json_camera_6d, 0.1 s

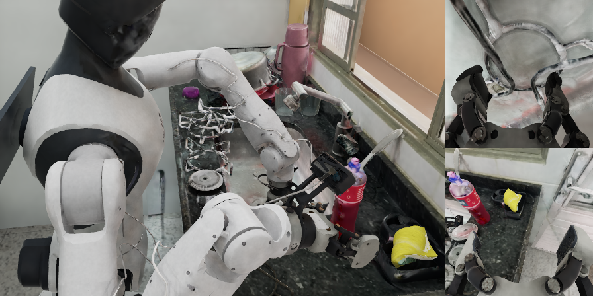R 229 140 703, 86 6 51, 43 47 -77, 120. L 179 224 1294, 4 84 55, -77 37 -52, 86. Camera 906, 0 -85 -52
{"right": {"position": [0.229, 0.140, 0.703], "rotation": [0.282, -0.882, -0.378, 0.426, 0.468, -0.774], "gripper": 0.120}, "left": {"position": [0.179, 0.224, 1.294], "rotation": [0.636, 0.400, -0.660, -0.770, 0.375, -0.516], "gripper": 0.086}}

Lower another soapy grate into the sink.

{"right": {"position": [0.229, 0.140, 0.703], "rotation": [0.282, -0.882, -0.378, 0.426, 0.468, -0.774], "gripper": 0.120}, "left": {"position": [0.178, 0.225, 1.295], "rotation": [0.631, 0.402, -0.663, -0.775, 0.371, -0.512], "gripper": 0.088}}
